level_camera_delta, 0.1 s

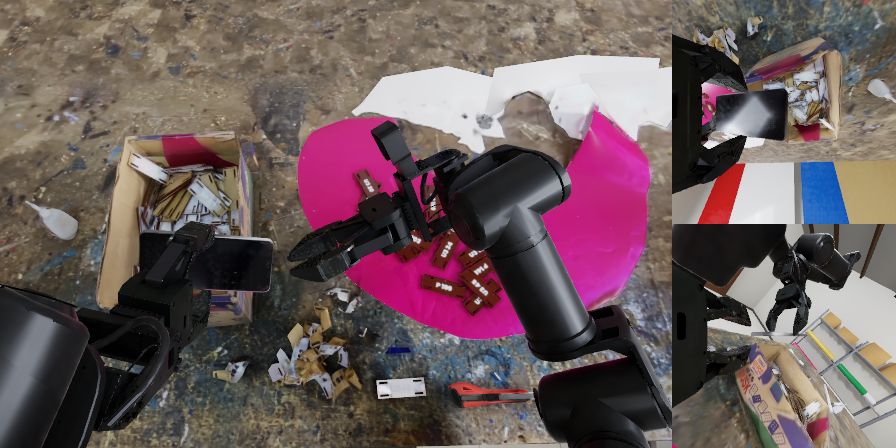R -58 551 193, -90 19 -40, -18 67 72, 40. L -164 530 194, 15 71 69, 15 -71 69, 80. Camera 748, 0 91 42, 100 0 0

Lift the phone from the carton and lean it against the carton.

R474503485500500501486 L500500500500500500459
